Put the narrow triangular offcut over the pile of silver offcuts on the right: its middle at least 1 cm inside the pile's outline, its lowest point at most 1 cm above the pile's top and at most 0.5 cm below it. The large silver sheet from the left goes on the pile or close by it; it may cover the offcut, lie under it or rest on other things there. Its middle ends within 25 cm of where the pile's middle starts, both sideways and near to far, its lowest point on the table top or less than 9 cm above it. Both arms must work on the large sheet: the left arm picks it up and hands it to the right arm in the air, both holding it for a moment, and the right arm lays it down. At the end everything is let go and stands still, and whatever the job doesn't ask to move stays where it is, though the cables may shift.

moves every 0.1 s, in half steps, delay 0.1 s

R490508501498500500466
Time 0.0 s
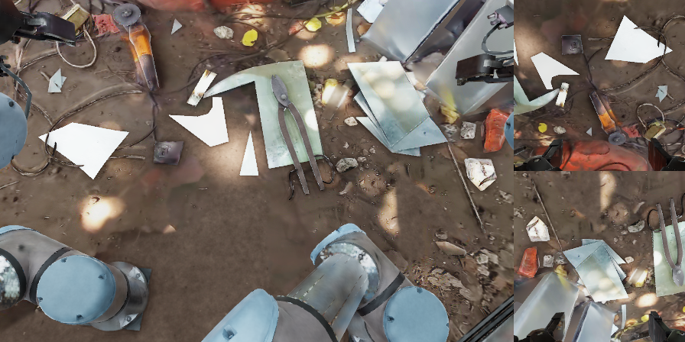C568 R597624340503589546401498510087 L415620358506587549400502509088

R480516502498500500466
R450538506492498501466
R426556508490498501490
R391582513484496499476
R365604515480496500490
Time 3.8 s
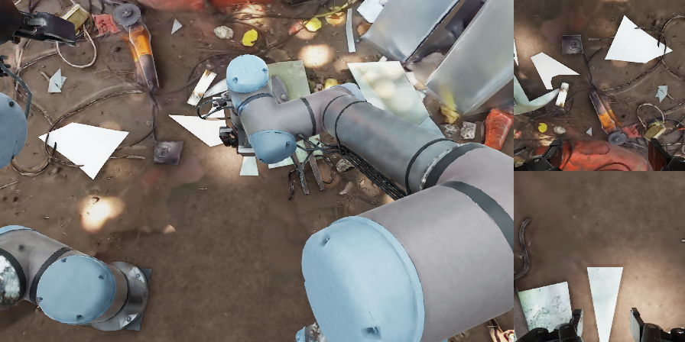C568 R498713350500600500400500501053 L415620358506587549400502509088

R503562486
R501556490
R501542492
R502530496
R502520496
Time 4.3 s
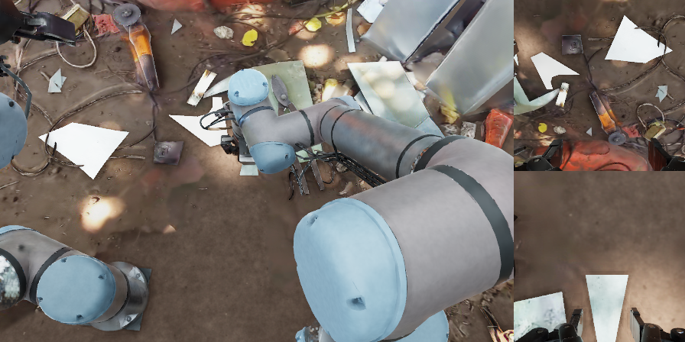C568 R498721349500600500400500501053 L415620358506587549400502509088

R502512498
R502508498
R502504498
R502504498
hold
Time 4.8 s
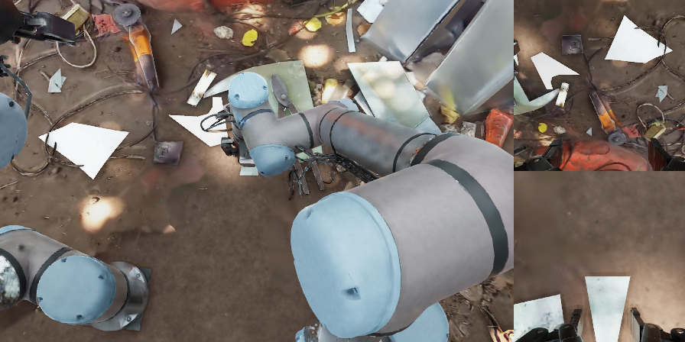C568 R498723349500600500400500501053 L415620358506587549400502509088

hold
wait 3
R500498500500500500473
R500498500500500500473
R500496500500500500473
hold
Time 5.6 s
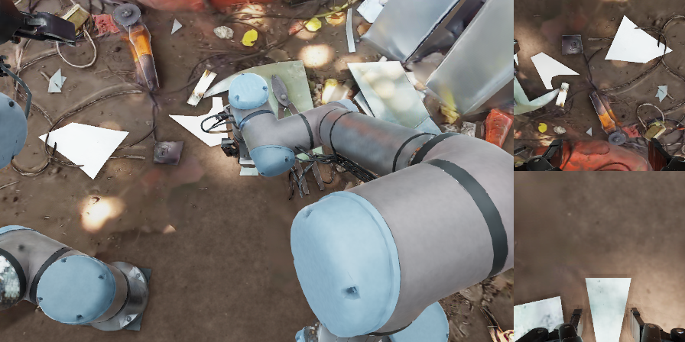C568 R498724348500600500400500501048 L415620358506587549400502509088

R500496500500500500483
R500496502500500500491
R498496502500500500491
R498496502500500500491
hold
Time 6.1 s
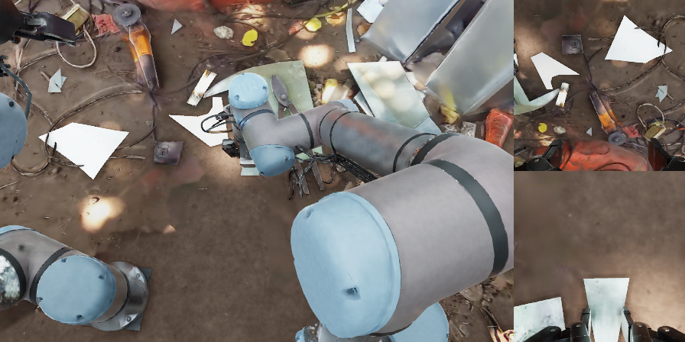C568 R498723348500600500400500501035 L415620358506587549400502509088

hold
hold
hold
hold
R500488500 L496508502498502498460
R502476500 L492514505496506496460
